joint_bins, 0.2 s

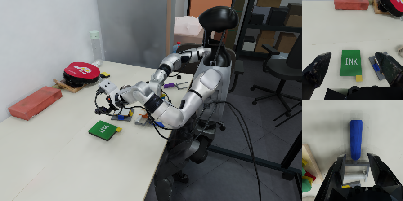R joints -92 8 88 37 -6 -14 67, 217 133 31, 0 7 -100, -5 100 7, 40. L joints -35 63 7 -1 -64 69 1, 387 266 161, 82 -14 -55, -14 -99 4, 82. Camera -16 792 627, 28 -77 -57, -94 -35 0

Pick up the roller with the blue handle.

133 131 132 133 124 128 122 0 128 128 128 128 128 128 128 255
